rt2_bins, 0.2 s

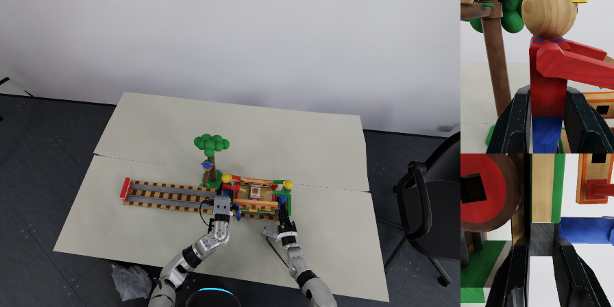R 401 -193 74, 98 20 -2, 1 1 100, 16. L 429 12 175, 100 -2 2, -2 -100 1, 22. Camera 49 -21 1073, 49 3 -87, 9 -100 1

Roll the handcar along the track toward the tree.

0 128 128 128 128 128 128 212 129 128 127 128 128 128 205
